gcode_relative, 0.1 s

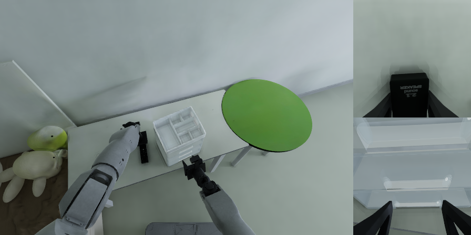R 464 -7 86, 81 40 -42, 42 -91 -4, 57. L 594 265 16, 10 -10 -99, 22 -97 12, 41. Base. Camera 159 61 998, 53 -1 -85, 0 -100 1

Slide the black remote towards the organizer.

T1 G91 G1 X0.0 Y0.0 Z0.0 A0.0 B0.0 C0.0 S57.2
T2 G91 G1 X-0.6 Y2.1 Z0.3 A0.3 B0.1 C-0.5 S30.7
